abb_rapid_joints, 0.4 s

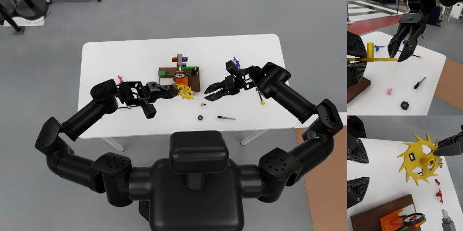R joints -62 -59 73 -98 -52 27 55, 422 -104 157, -10 79 -60, 96 -9 -27, 24. L joints -48 65 -61 -114 -12 -22 -31, 417 38 223, 22 -83 -51, -38 40 -83, 6. Camera -24 57 1250, 30 0 -95, -2 -100 -1
T_ROB_R: MoveAbsJ [-61.5,-58.9,72.7,-98.4,-51.9,27.2,54.6], vmax, fine, tool0;
T_ROB_R: g_MoveTo 23.9;
T_ROB_L: MoveAbsJ [-47.8,64.6,-61.0,-113.8,-12.0,-22.2,-30.8], vmax, fine, tool0;
T_ROB_L: g_MoveTo 6.1;

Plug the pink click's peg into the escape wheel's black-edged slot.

T_ROB_R: MoveAbsJ [-63.1,-55.3,75.8,-93.3,-41.7,21.2,60.1], vmax, fine, tool0;
T_ROB_R: g_MoveTo 24.1;
T_ROB_L: g_MoveTo 0.0;
